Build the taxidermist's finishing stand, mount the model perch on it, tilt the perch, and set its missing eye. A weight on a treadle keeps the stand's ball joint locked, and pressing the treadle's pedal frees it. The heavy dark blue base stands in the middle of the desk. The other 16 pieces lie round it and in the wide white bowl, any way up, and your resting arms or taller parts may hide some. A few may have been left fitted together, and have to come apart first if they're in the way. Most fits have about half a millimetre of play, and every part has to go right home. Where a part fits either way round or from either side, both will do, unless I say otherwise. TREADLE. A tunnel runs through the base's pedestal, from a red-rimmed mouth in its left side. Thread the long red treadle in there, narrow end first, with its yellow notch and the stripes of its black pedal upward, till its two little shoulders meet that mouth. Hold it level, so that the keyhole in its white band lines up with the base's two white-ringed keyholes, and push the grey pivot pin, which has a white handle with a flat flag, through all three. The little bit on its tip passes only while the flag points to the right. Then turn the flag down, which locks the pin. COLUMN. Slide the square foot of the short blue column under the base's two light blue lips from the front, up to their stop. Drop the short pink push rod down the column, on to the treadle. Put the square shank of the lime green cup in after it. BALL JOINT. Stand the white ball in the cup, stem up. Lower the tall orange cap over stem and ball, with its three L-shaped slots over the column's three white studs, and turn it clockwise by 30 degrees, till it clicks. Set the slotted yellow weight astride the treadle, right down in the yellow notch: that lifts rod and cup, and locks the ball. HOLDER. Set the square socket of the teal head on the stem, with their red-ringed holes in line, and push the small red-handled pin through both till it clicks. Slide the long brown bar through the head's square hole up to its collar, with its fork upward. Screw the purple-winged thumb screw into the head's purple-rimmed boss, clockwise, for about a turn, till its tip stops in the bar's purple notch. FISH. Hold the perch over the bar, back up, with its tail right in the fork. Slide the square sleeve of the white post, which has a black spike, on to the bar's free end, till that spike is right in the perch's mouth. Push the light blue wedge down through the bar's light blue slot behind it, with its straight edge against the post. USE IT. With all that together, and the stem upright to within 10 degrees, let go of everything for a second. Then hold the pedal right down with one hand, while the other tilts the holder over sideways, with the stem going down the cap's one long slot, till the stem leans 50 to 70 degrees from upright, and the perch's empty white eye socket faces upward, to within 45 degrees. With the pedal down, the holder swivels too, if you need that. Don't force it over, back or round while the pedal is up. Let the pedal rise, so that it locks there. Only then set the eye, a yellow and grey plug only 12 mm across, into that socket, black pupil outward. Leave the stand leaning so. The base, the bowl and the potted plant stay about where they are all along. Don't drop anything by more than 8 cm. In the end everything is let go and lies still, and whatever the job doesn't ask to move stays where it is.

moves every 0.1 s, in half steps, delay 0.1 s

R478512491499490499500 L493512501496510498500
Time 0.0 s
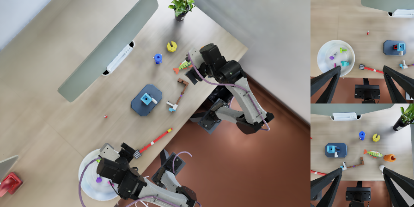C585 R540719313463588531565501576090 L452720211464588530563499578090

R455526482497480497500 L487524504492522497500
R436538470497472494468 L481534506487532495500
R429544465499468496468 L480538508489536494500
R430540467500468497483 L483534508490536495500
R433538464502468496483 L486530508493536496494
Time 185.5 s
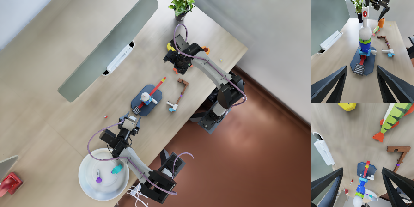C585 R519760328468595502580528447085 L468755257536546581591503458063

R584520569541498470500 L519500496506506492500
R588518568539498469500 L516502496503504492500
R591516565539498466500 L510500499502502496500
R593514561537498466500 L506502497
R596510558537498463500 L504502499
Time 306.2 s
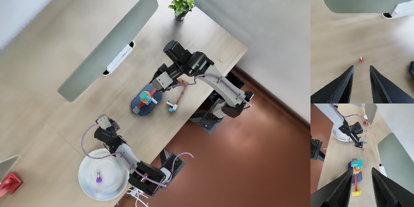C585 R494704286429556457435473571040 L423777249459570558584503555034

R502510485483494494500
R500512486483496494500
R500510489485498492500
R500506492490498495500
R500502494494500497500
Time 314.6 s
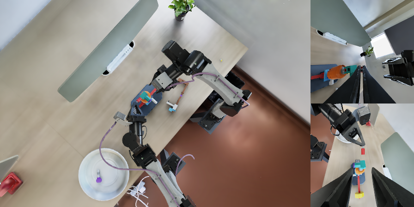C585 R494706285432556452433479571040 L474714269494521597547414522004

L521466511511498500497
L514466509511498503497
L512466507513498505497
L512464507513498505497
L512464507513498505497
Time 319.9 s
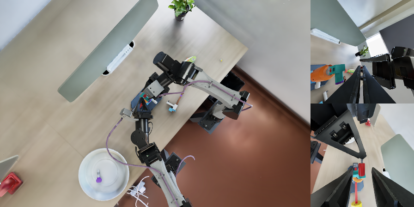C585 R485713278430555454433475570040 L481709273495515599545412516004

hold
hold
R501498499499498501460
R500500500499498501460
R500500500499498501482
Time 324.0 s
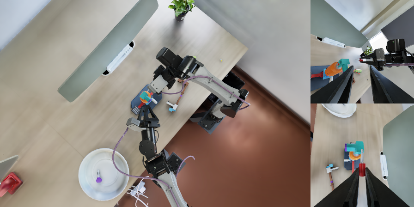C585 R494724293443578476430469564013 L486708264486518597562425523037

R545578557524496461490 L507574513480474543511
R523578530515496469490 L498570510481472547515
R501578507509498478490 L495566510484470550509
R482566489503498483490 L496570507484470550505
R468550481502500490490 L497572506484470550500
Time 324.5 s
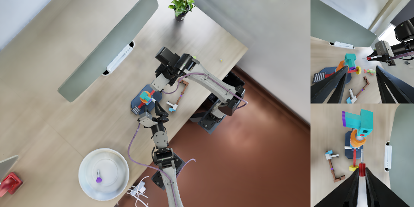C585 R499735298457589484424473558013 L492722268470525592578450538059

R464530476500502494490 L497570503486470549500
R468526478500504494490 L499568501486470549500
R481524488499506493490 L500566497487470548500
R489524497499506493490 L497562494489472543500
R497524506497506491490 L493548490493474537500
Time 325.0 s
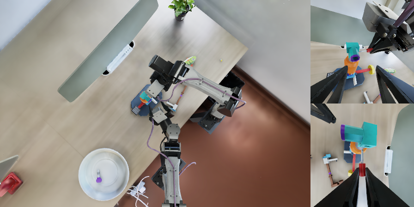C585 R493736293456588485423471556013 L496735270455525586583477550060

R498524507497506491490 L492536488496478528500
R500524506497504491490 L493530487499482523500
R500524506497504491490 L495530486498486518500
R500520506497504491490 L496532484497488514500
R500514503499502496490 L498530486497490511500
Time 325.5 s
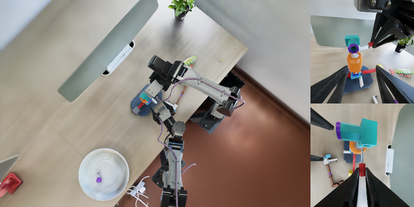C585 R493738294457589485423473558013 L496741271444520580581493558060

R501504501 L499530487497492508500
R501498499 L499532487495492510500
L500534486494492508500
L500534486494494508500
L499528484496496507500
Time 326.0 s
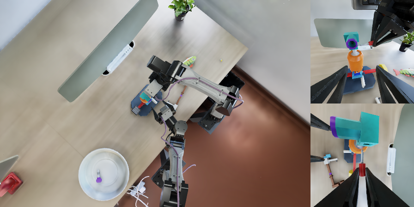C585 R493740294459590485423474559013 L497744271440517578579498561060

L496524484496496504500
L496520484
L498520486
L499520487
L499520487
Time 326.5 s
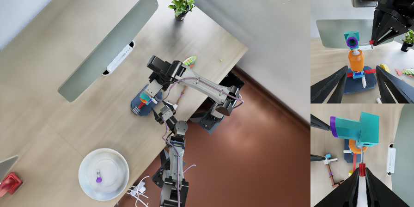C585 R493740294459590485423474559013 L497744270438516577578500562060

L499518490
L499514493
L500508497
hold
hold
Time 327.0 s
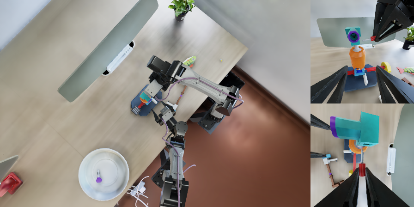C585 R493740294459590485423474559013 L497747269438517576578502563060

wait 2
R500498497497502503490
R496498496496502504490
R495498494493504507490
R489492494491504511490
R489490494491504511490
R490486498494502511490
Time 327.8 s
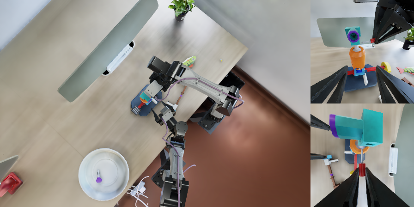C585 R493741293458589483424476561013 L497747269438517576578502563060

R492486500497502508490
R493488498497502508490
R493488498497502506490
R494490500497500506490
R496492501
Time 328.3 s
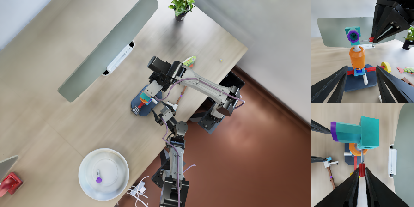C585 R492740293456588482425475561013 L497747269438517576578502563060

R496494501
R497496503
R497494503
R497496503
R497496503
R497496503
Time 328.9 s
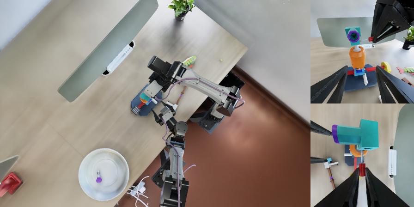C585 R492740292456588481425475561013 L497747269438517576578502563060

R499496501
hold
hold
hold
R501502501
R499502501
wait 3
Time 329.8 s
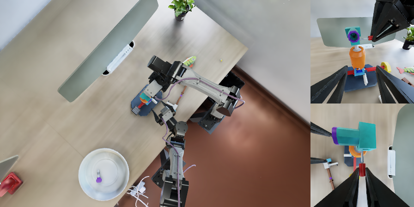C585 R491739292454587481425474561013 L497747269438517576578502563060

R500504500
R500504500
R501504501
R501504501
R501504501
R501504501
R501504501
R501504501
R500504500
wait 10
R500502497
R499502496
R497502494
R496502493
R497502494
R497502494
R497502494
R499502493
R499502493
R499502493
R499502496
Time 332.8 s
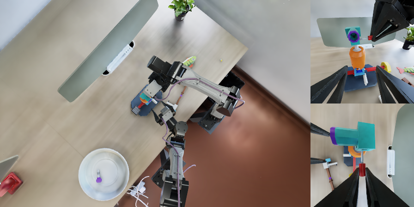C585 R491739292454587482426474561013 L497747269438517576578502563060

hold
hold
R497502494
R495502491
R492502488
R490502490
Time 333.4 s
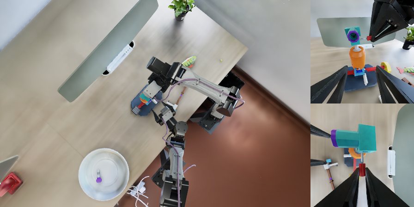C585 R490739291455587482426474562013 L497747269438517576578502563060

R490502490
R489502488
R486502485
R485502484
R486502485
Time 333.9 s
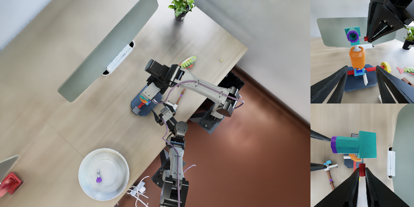C585 R489740289455588483426474562013 L497747269438517576578502563060

R486500485
R489500488
R488498487497498503490
R486498485
R485498481497496503490
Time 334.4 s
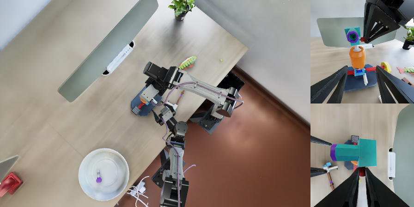C585 R487740288455588483426474562013 L497747269438517576578502563060

R485498484497494503490
R488498487497494503490
R490498490496496501490
R492496491496496501490
R492496491496496501490
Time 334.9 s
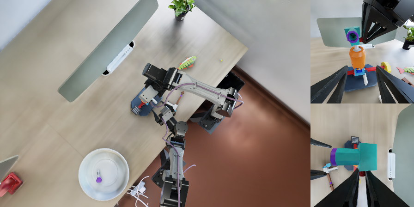C585 R486740287455587483426474562013 L497747269438517576578502563060

R492496491496496501490
R493496490497496503490
R495496491497496503490
R493496493497496503490
R495496494
R496496493
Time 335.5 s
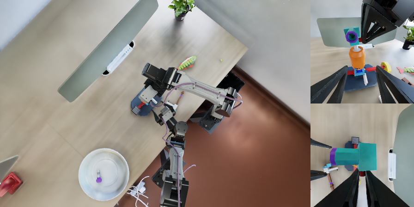C585 R486740286455588482426475562013 L497747269438517576578502563060

R497496494
R496496496
R496496496
R496496496
R496496496
R496496496
R496496496
R496496496
R496496496
R496496496
R496498496
R496496496497498503524
R497496497497500503524
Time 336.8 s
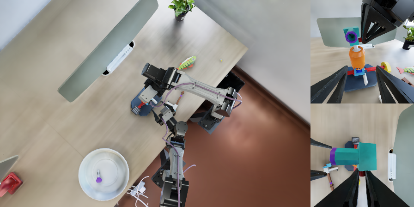C585 R486740286455587481425475561016 L497747269438517576578502563060

R497498497500500503519
R501500507
R500500508
R501500507
R501500507
R501500507
R501500507
R501500507
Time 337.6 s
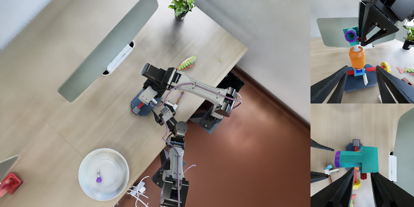C585 R486740285455587479424475561035 L497747269438517576578502563060

R501500507
R513504505
R517506509502504493500
R517506512502504493500
R515504510502504493500
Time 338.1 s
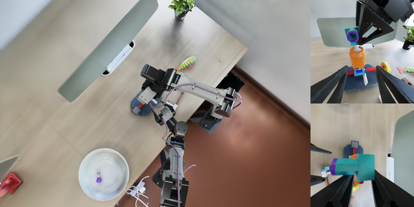C585 R483739284452585479425472560035 L497747269438517576578502563060

R515504508502504493500
R514504506500504494500
R513502505
R510502505
R508504503
R506504503
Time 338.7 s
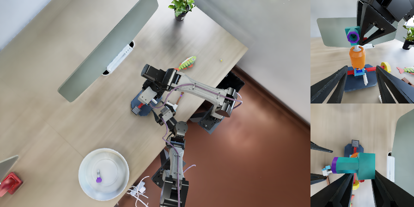C585 R485739284453586480425473560035 L497747269438517576578502563060

R504504502
hold
hold
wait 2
R508494512 L486496500490502498500
R516488520 L473490501480502497500
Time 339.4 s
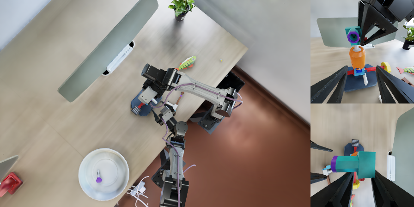C585 R485739285454586480425474561035 L497748269438518576578503563060

R531472534 L459478492468504492500
R537452537 L451462483464504487500
R547456541506494503500 L460466469461506485481
R554470540507490502500 L469486455457508483481
R551488531506488497500 L480506453458508482490
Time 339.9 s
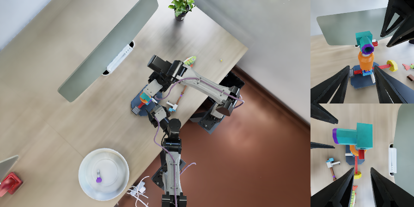C585 R495736295456588483427476564035 L488741265440536572579510561042

R549518526504486493500 L487512451461506482488
R549542523505486490500 L492508453467504479488
R550556524506486489500 L492500453470502479493
R550556527510486490500 L492496456472500476500
R549554529512486492500 L494496459475500477500
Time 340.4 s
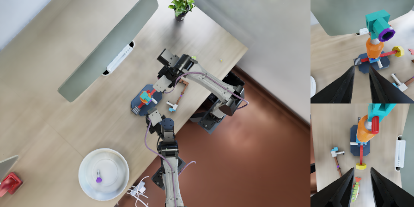C585 R508745300466592482423484562035 L485745257446558561581515557030

R547552530513486493500 L499500460477498475500
R547552530511484495500 L501504463477498475500
R549554526510484493500 L503504468478496474500
R550556522509484492500 L502506470478496474500
R552554517509484492500 L502510473477494472500
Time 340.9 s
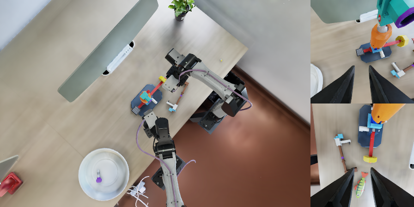C585 R519755303475595482420490558035 L485746251454573551582513556030

R553554513509482492500 L504510475477492472500
R555552512507482493500 L505510479478492474500
R556554508506482492500 L506510480480492472500
R556554505504482493500 L506510480480490472500
R557554502503482492500 L505508482481488474500
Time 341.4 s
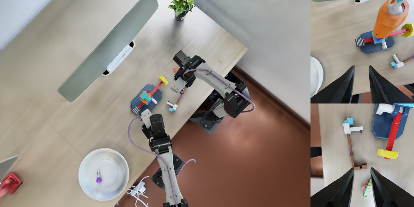C585 R533767303484597480416497554035 L485751247465586536582509557030

R547560497503484494500 L506508483481488474500
R533560497504484496500 L508506485482488475500
R521556496504486499500 L506504486484488477500
R510546502506488500500 L505502487488490481500
R503530509506492503500 L502496490492492486500
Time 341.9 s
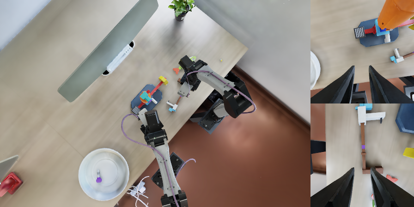C585 R543779299492597478413504549035 L486755245477594523579505561030

R497516511506492503500 L505498487488488481500
R494508511504494502500 L505502487481484474500
R496506507501494501500 L506506486477480470500
R496506504 L509508480476480468500
R497506503 L512502481481484477500
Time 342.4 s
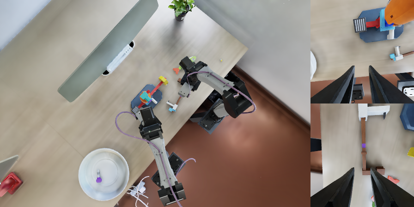C585 R543781300491598480412502548035 L486758244489599510574502567030

R497506503 L513496479482486478500
R499504501 L512496481481484477500
R499504501 L509496480480482475500
L509496478480482475500
L514494476481484477500
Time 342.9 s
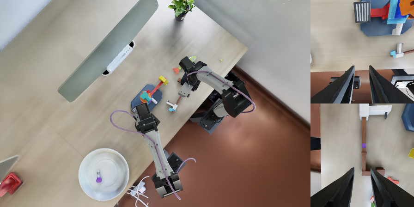C585 R544782300492597479411502546035 L488760243501600498569500573030

R497498503 L513492479482484478500
R497498503 L511490482488488484500
R497496503 L508488485490492490500
R497498503 L506486486493494493500
L503486489495494494500
